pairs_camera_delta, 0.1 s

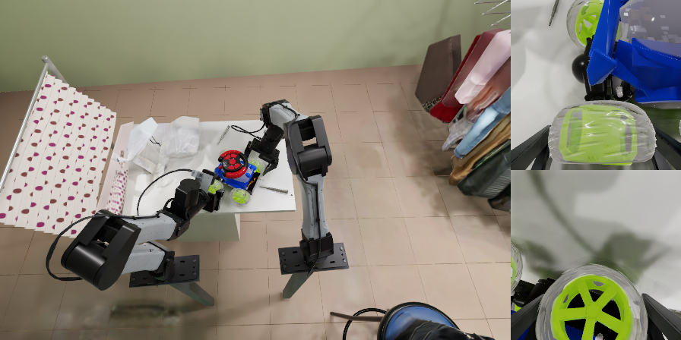R -2 -10 1045, -43 72 55, 89 45 10, 75. L -148 61 1007, 34 -37 86, 92 32 -23, 74. Camera 941, -1 -49 -87

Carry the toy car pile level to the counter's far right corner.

R: position x=+13 y=-5 z=-6 rotation rx=-0.2 ry=+1.9 rz=-0.5 grip=+13 | L: position x=-8 y=-5 z=-6 rotation rx=+1.3 ry=-1.1 rz=-2.3 grip=+14
